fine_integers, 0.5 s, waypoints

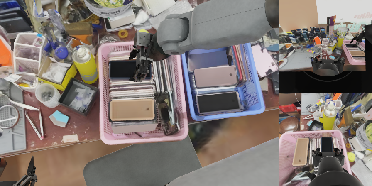R 473 -74 94, 15 38 -91, 93 -36 0, 79. L 293 322 231, 78 -24 -57, -29 -96 0, 89. Camera 126 25 1090, 25 -10 -96, -36 -93 0
47270,-7439,9406,-23570,-16263,-5066,7914,29275,32200,23113,26412,-3877,13736,8940

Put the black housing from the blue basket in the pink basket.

47091,-7906,12906,-23582,-16277,-5028,7990,29275,32200,23113,26412,-3877,13736,8940
